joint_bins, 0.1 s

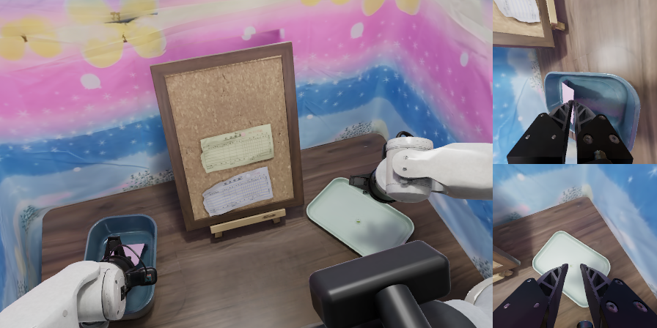R joints 31 -20 -45 -127 147 1 -68, 394 -283 150, 42 -20 -88, -42 -91 0, 24. L joints -72 -12 100 -126 -5 24 -21, 395 294 114, 56 -12 -82, -81 17 -57, 0. Camera -53 163 926, 61 -19 -77, -29 -96 0

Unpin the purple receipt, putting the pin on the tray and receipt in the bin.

128 128 128 128 128 128 128 75 136 130 123 130 131 127 125 0
